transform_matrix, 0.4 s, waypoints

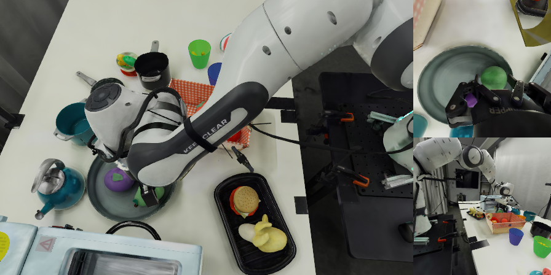R 710 157 34, -10 19 -98, -37 91 21, 82. Camera 551 354 739, 3 -46 -89, -100 -6 0
matrix: -0.925 -0.368 -0.098 0.710 -0.380 0.906 0.186 0.157 0.020 0.209 -0.978 0.034; gripper: 0.082

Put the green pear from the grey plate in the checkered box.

matrix: -0.925 -0.371 -0.083 0.713 -0.380 0.905 0.191 0.159 0.004 0.208 -0.978 0.032
